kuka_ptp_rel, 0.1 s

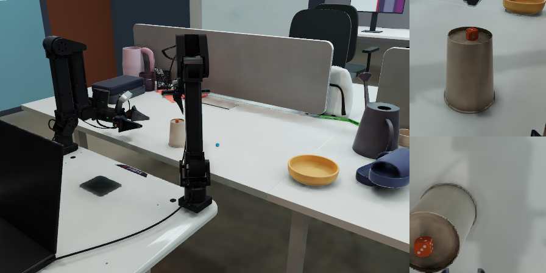R joints 44 111 103 -70 1 -2, 306 -19 136, 13 14 -98, 72 -70 0, 21. L joints -7 88 0 75 55 13, 228 132 83, 45 -88 -15, -89 -46 1, 83. Camera -687 -853 575, 74 56 -39, 60 -80 0

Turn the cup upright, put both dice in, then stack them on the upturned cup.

R: PTP_REL {A1 -2.62, A2 -1.14, A3 -5.09, A4 4.24, A5 0.65, A6 4.25}
R: GRIP(22.1)
L: GRIP(84.3)
